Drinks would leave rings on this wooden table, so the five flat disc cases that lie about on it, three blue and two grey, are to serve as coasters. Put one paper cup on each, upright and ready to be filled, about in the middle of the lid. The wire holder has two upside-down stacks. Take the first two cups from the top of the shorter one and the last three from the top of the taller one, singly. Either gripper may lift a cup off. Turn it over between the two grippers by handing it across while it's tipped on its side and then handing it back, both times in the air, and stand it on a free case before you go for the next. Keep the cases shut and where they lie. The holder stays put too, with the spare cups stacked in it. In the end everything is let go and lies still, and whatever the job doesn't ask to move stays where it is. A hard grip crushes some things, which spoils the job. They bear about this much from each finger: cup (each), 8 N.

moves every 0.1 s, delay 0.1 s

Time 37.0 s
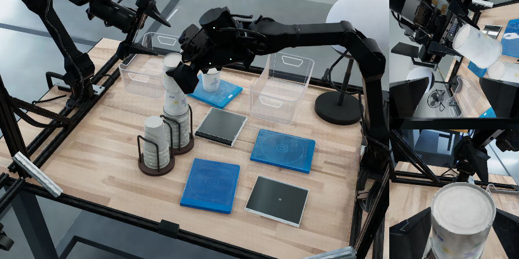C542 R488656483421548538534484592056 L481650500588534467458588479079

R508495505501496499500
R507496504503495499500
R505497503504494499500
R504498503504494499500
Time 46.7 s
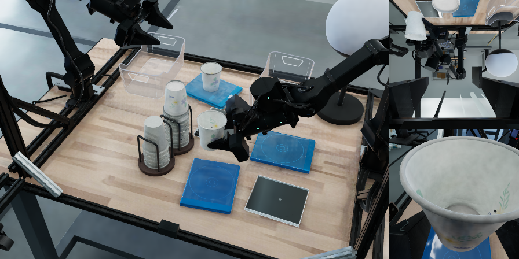C542 R510693452412547503504501600057 L483645499588535467535500594079

R501524496500495500500
R500531499500494500500
R501539499500493500500
R501525500500495500500
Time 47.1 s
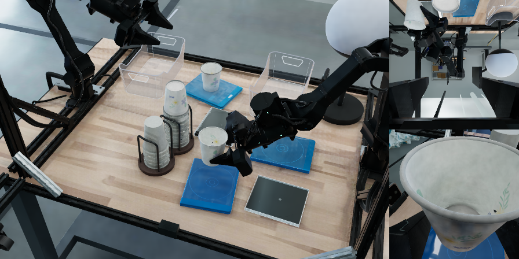C542 R511704451412547496496501600057 L483645499588535467535500594079

R501522499500497500500
R500523499500497500500
R500524500500497500500
R500519500500497500500
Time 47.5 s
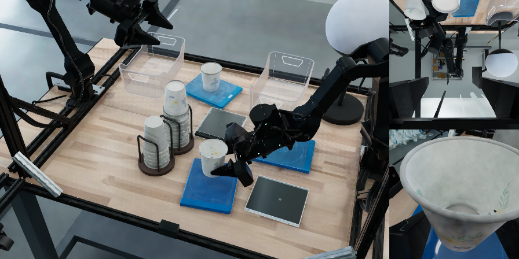C542 R512713450412547492492502600057 L483645499588535467535500594079

R500514500
R501512500501498499500
R500510500
R500508500
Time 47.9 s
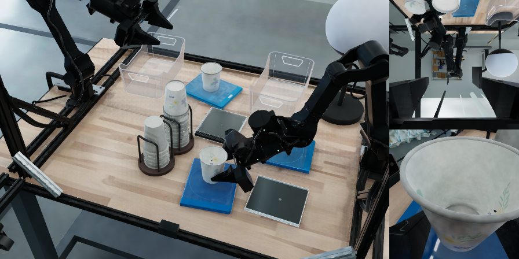C542 R512719450413547489488501599057 L483645499588535467535500594079

R500506500
R500506500
R500505500
R501506500
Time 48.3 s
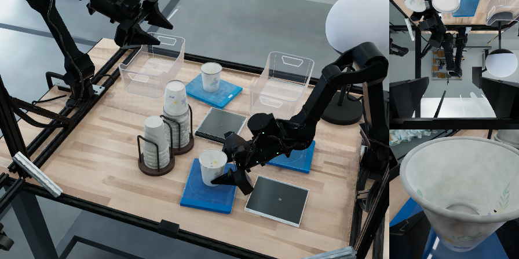C542 R512722450413547489487501599057 L483645499588535467535500594079

R500506501
R500504500
R500502500
hold
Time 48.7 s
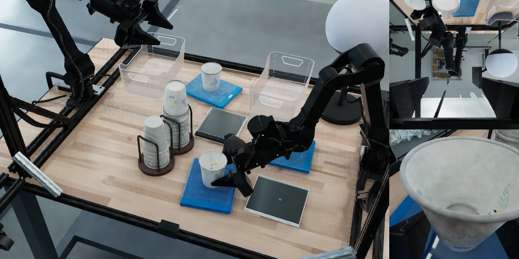C542 R512723450413548489487501599057 L483645499588535467535500594079

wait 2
R500502500
R500505501
R501502500500500499523 L500501501492497503500
R502499501500500499523 L499503501485495506500
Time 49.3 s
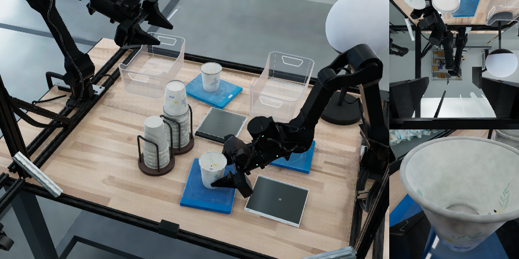C542 R512724450413548489487501599060 L483645499588535467534501594079

R508486501499500500516 L498504502481494507500
R513474501 L498504502481494507500
R516468503500501500500 L498504501483494506500
R516467504 L498504501485494505500
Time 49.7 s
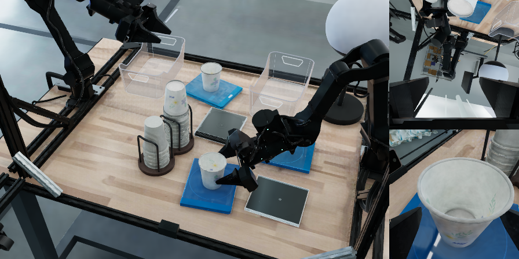C542 R515717451413547488487501599079 L483647499588535467524527593079

R515470504 L499504501487495504500
R509470510500504500500 L499504502487496505500
R504469516500506500500 L498503501487496505500
R501471517500507500500 L498502502488496504500
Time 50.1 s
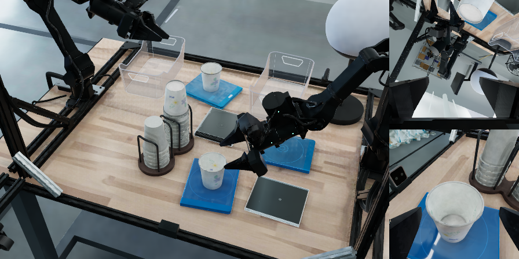C542 R519705454412548491491501600079 L482649500588534467515545588079

R495475520500506500500 L499503502488496505500
R489477525500506500500 L499502501487495505500
R487480526500506500500 L499502501487495505500
R486482525500506500500 L499501500478492508500
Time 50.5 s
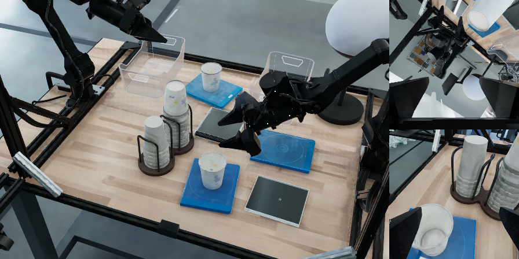C542 R516695463412547500500501600079 L481650500588534467506561579079

R484483527500507500500 L500500501470489511500
R484484527500506500500 L500500500467489512500
R484485526500506500495 L500499501467489512500
R483485528500507500495 L500500500466488513500
